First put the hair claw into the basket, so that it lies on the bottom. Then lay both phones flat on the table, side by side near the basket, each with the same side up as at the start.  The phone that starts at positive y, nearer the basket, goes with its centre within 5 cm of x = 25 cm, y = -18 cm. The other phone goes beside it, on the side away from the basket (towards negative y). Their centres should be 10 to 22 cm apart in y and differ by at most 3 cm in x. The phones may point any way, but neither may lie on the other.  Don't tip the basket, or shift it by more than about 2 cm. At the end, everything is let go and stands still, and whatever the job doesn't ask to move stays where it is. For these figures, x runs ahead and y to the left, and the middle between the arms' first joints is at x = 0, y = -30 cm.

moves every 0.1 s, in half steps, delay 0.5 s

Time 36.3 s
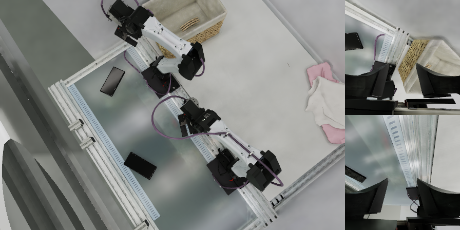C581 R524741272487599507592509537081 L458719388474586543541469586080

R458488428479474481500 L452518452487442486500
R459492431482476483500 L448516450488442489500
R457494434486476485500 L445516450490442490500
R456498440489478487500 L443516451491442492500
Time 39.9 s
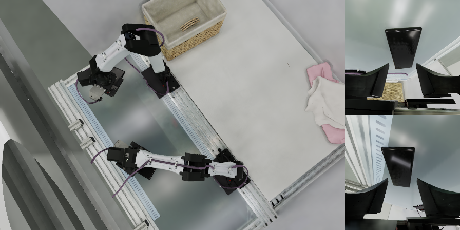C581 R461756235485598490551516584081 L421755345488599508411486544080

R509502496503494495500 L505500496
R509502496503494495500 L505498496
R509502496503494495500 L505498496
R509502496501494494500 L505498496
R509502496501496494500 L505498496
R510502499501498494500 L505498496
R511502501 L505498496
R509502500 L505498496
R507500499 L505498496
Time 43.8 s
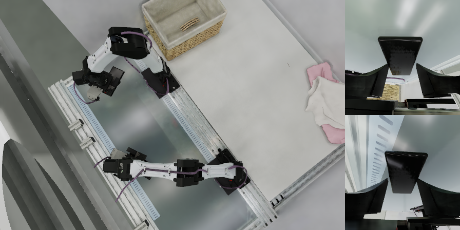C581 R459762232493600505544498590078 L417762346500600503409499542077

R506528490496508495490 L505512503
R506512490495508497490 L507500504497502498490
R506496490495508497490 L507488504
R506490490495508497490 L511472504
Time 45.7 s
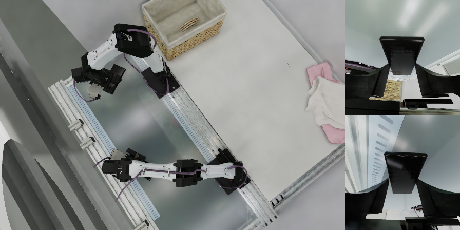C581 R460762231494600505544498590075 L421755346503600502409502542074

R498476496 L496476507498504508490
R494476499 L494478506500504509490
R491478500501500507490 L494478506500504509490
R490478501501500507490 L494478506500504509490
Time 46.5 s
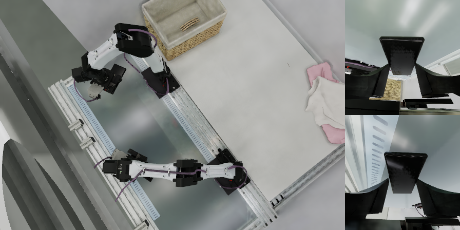C581 R462762230498600503547499589075 L422755346504600502409503542074

R487480502501500507490 L499486506
R487482502500500509490 L497488505
R490486501501500507490 L496488507
R493490501501500505490 L496488507
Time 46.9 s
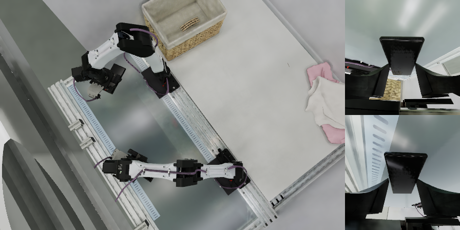C581 R462761230498600503547499589075 L421754346502600501409502542074

R493490501501500505490 L496488507
R493490501501500505490 L497488505
R493490501501500505490 L497488505
R495490501 L497488505
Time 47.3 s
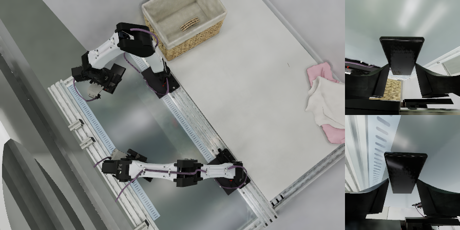C581 R461760230497600502547499589075 L422753346502600501409502542074

R494490503501500505490 L497488505
R494490503 L497488505
R494490503 L496488502
R495490501 L496488502
R494490503 L496488502
R494490503 L496490502
R494490503 L496492502
R494490503 L495492501
R494490503 L495492501
R495490501 L495492501
R496490502 L495492501
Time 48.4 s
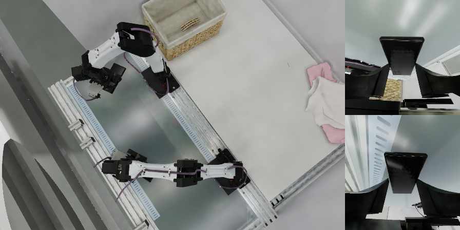C581 R461760230497600502546499589075 L422753347502600501409501542074

R496490502 L495492501
R496490502 L496492500
R496490502 L497494501
R496490502
R496490502
R496490502
R496490502
R499492502
R499496502
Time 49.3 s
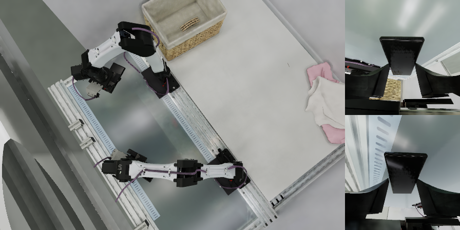C581 R461760230496600503546499589075 L421752347501600501410500543074

hold
R501504503
R502506501
R502506501
R503498502 L505488512497506501490
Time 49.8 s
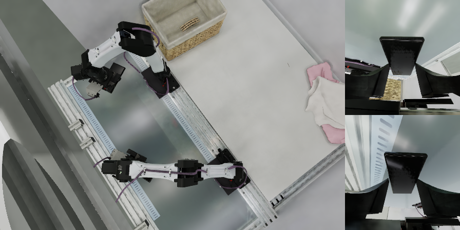C581 R460758230495600503546500589075 L421752347501600501410500543074

R503492502 L508478526495514501490
R510480506499502497490 L515460546492526502490
R515468506498504496490 L520446558491534504490
R533458514496508491490 L526440559488536505490
R549452519492512486490 L530438556488538505490
R543460518493510489490 L526458535490528501490
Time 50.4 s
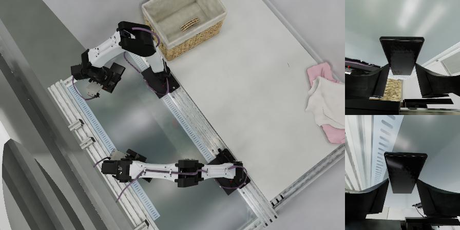C581 R460758230494600503546500589075 L422750349500600500412500547074

R549470519490512485490 L530458533489528503490
R558486519489512482490 L531458534489528503490
R553500512490510481490 L526466527489524503490
R558500512489512480490 L527456534492528507490
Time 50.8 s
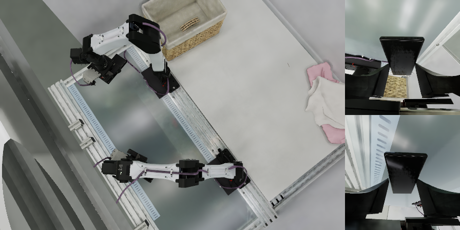C581 R463753230497600502548500588075 L425741361495600496423499563074

R556494516487514483490 L530454533492530509490
R549494512487512486490 L524464523492524507490
R553486516486516485490 L529458530492528509490
R555482517486518485490 L530454533494530510490
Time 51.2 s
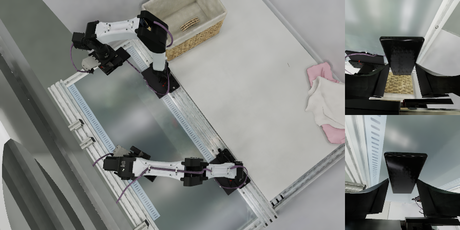C581 R469749233501600500552500586075 L430734367492599493433499574074

R551488511487516483490 L522466522493524508490
R561486514485518482490 L528460528496528511490
R565484516483522481490 L533456528498530512490
R559490510485518482490 L525468521497522510490
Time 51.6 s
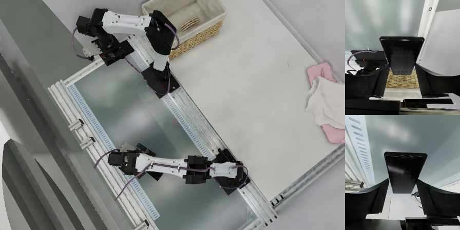C581 R474748235504600497556500583075 L434728373486599493443497582074

R561484514485520482490 L531460527499528511490
R563484515482522483490 L534458529500530512490
R556490507482518483490 L525472521500524509490
R561488507482520483490 L532466525503528511490
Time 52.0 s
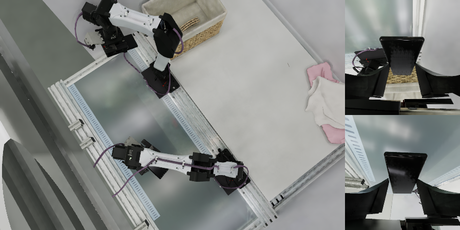C581 R480745238507599492562501579075 L439721377480598495455495589074

R561488510482522483490 L535464527503530511490
R571488508481524480490 L546460533505538512490
R574486512481526480490 L553456540509542512490
R575486513481526480490 L556460534510542510490
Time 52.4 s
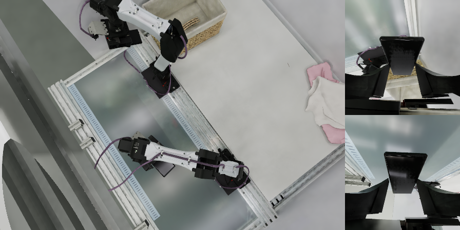C581 R487742241510599488569502572075 L447714383474597501471491595074

R577488510481526480490 L556466532509542508490
R578490508481528480490 L556472534510544503490
R578492508481528480490 L559478538509546500490
R580492509483530481490 L561482539508546498490
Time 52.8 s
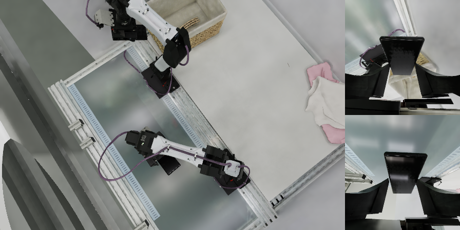C581 R494739245511598483576503565075 L455708387470595510490487599074

R581492512483530481490 L563484538509548496490
R583494515486532480490 L564488537509548496490
R581496519486532480490 L564488537508548493490
R579500522489532480490 L567490536507550492490
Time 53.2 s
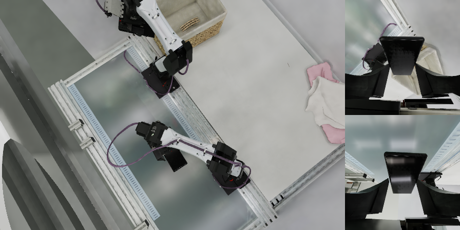C581 R503737248512597478583502555075 L466702390470593521513482598074

R577504523489532480490 L569492537507550492490
R575508526493530480490 L570496535505552491490
R573510530493530480490 L572498534503552490490
R570510535498530480490 L572496532504552489490
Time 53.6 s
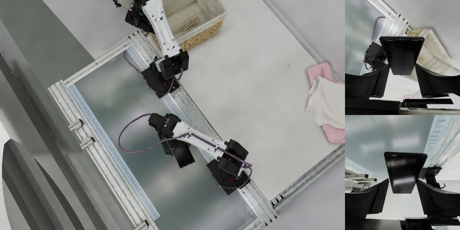C581 R513735253511596475591500542075 L477700392478593530537479591074

R566512538499530481490 L573496533501552489490
R565516539501528482490 L576500532500552488490
R562518540500528484490 L580502529497552489490
R559520545502528485490 L584504527497552489490
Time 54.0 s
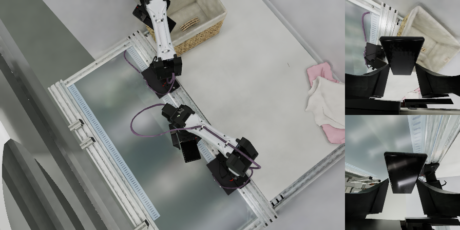C581 R522734259510596473596497527075 L488699394489593536559477577074

R558522547503530486490 L585504525500552488490
R560522548503530486490 L585504521500552488490
R560522548503530486490 L587504522500552488490
R559522550505530487490 L591506522500552488490
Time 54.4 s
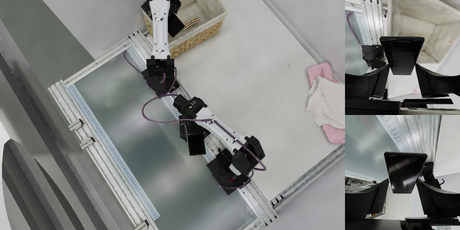C581 R531735267509597477599493510075 L500698394504593535579475557074

R559524550505528487490 L594506521501552489490
R561524551505528487490 L598508519501552489490
R561526551504530489490 L598508517502550488490
R563526552506530490490 L600510514502550488490
